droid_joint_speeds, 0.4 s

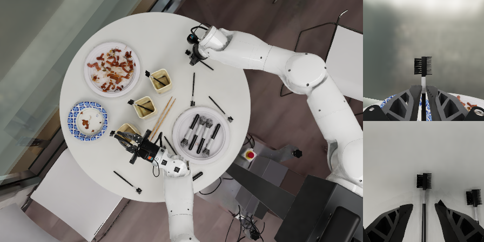R joints -15 -48 -7 -45 107 51 -13, 589 -384 38, 29 -3 -96, -11 -99 0, 27. L joints 21 -68 22 -70 -81 -42 56, 670 90 198, 100 3 6, 3 -99 12, 4. Camera 457 -30 1112, 3 -5 -100, -87 -49 0

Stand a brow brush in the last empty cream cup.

[0.00, -0.15, -0.27, 0.23, 0.07, -0.13, 0.20, 0.77, 0.28, -0.22, -0.02, 0.51, -0.02, -0.18, -0.23, 1.00]
